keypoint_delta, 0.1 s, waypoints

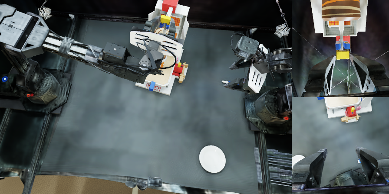R 285 590 313, -48 85 23, 42 -1 91, 66. L 63 479 447, 30 24 92, -95 1 31, 29. Camera 802, 1 93 38, 100 -1 0

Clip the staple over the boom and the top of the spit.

R501501499497500497500499506 L502505499528499492472501510
